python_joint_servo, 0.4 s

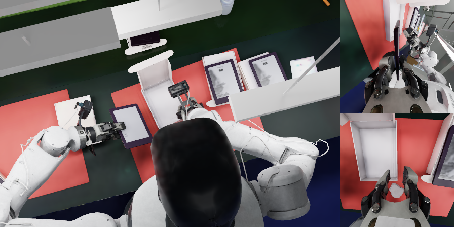R joints -65 -56 37 -117 -68 49 73, 373 -97 64, 52 9 -85, 17 -98 -1, 34. L joints 17 -20 10 -105 -56 -3 -37, 337 144 152, 10 -84 -53, 19 -51 84, 9. Camera 41 49 1586, 20 -5 -98, -26 -97 0
right.servo_j([-1.136, -0.981, 0.647, -2.050, -1.182, 0.851, 1.271])
right.gripper.move(0.034)
left.servo_j([0.296, -0.354, 0.176, -1.828, -0.983, -0.053, -0.645])
left.gripper.move(0.009)

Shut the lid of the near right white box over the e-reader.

right.servo_j([-1.149, -0.989, 0.700, -2.120, -1.264, 0.825, 1.381])
right.gripper.move(0.035)
left.gripper.move(0.000)
